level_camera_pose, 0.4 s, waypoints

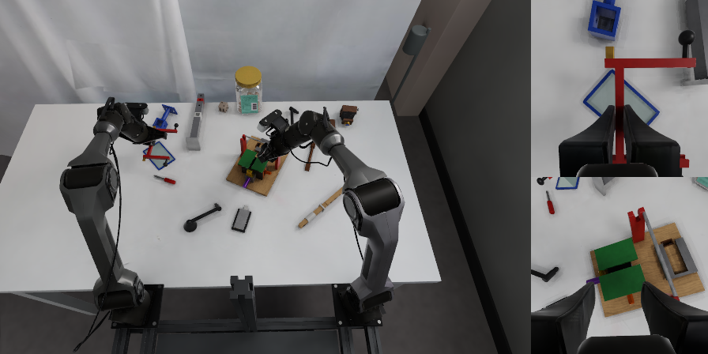R 11 798 548, -52 83 20, 63 21 75, 46. L -374 873 639, 10 95 30, 99 -7 -10, 8. Camera 951, 1 87 50, 100 -1 0
R503699387448583520563521575046 L406718410510595530599493490008

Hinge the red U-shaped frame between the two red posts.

R503699387447583519563523574045 L408716410510594533599492491000
